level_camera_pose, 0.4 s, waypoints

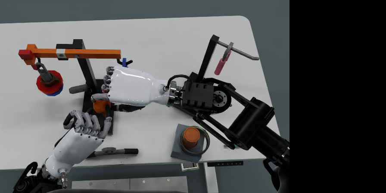R -99 596 268, -71 64 -31, -68 -73 4, 42, tips -68 108 188, -75 172 204, -73 119 151, -92 124 140, -112 128 130. L -110 593 252, 40 26 88, 73 -67 -13, 56, tips 48 104 185, 51 193 194, 53 127 144, 74 131 135, 95 135 126. Camera 894, 0 90 44, 100 0 0
R475649317429564469432427504042t500500500i500500500m500500500r500500500l500500500 L473648313540526588573433487056t500500500i500500500m500500500r500500500l500500500

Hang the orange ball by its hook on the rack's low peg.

R475649317429564469432427504000 L471647310539525588573433487062t500501500
